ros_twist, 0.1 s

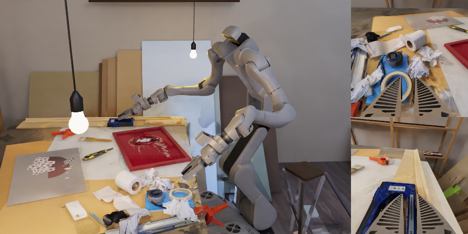R 591 -524 46, 84 -26 -47, -26 -96 7, 31. L 488 464 100, 69 -21 -70, -29 -96 0, 31. Camera 982 1685 855, -32 -88 -34, -94 34 0

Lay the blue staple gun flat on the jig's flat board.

right_twist: {linear: {x: 0.003, y: 0.004, z: 0.002}, angular: {x: 0.00, y: 0.00, z: 0.00}}
right_gripper: {position: 0.037}
left_twist: {linear: {x: 0.000, y: 0.000, z: 0.000}, angular: {x: 0.00, y: 0.00, z: 0.00}}
left_gripper: {position: 0.032}
